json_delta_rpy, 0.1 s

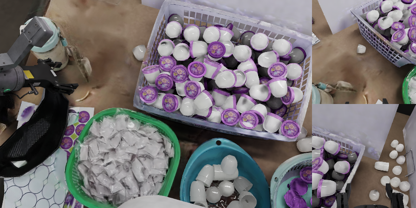R 475 -330 221, 80 19 -57, 26 -97 4, 70. L 383 355 172, 48 -40 -78, -64 -76 -1, 70. Camera 114 54 900, 32 7 -94, 23 -97 0

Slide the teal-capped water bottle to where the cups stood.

{"left": {"position": {"x": -0.9, "y": 7.2, "z": -2.8}, "rotation": {"roll": 0.1, "pitch": 0.1, "yaw": 0.3}, "grip": 1.00}}
